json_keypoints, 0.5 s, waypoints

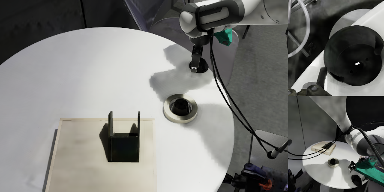R 460 -437 17, 1 8 -100, -7 99 8, 84. Camera 385 450 884, 19 -61 -77, -95 -30 0
{"arm": {"points": [459.2, -445.8, 136.9, 464.0, -488.3, 13.3, 456.5, -384.8, 21.2]}}

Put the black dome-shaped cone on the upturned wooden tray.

{"arm": {"points": [439.5, -474.7, 129.3, 428.3, -500.2, 1.6, 467.3, -406.3, 21.4]}}
